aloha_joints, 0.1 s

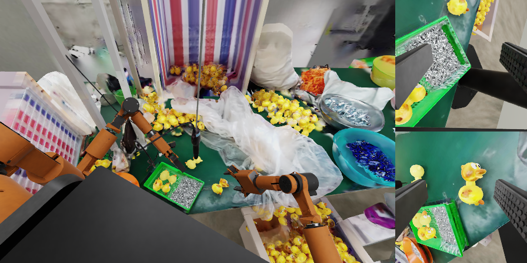R joints 132 -96 -127 -66 36 73 58, 461 82 109, 25 50 -83, -29 -78 -56, 70. L joints -97 -76 91 -105 -63 105 5, 383 282 161, -6 -71 -70, -40 -62 67, 71. Torso joints 30. Base. Head 29 48. Camera 49 29 865, 59 31 -75, 48 -88 1
[-1.699, -1.328, 1.581, -1.826, -1.097, 1.834, 0.084, 0.97, 2.309, -1.677, -2.216, -1.149, 0.623, 1.271, 1.011, 0.97, 0.030, 0.000, 0.000, 0.000, 0.505, 0.837]

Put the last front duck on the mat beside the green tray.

[-1.699, -1.328, 1.581, -1.826, -1.097, 1.834, 0.084, 1.00, 2.307, -1.667, -2.211, -1.172, 0.624, 1.294, 1.019, 1.00, 0.030, 0.000, 0.000, 0.000, 0.505, 0.836]
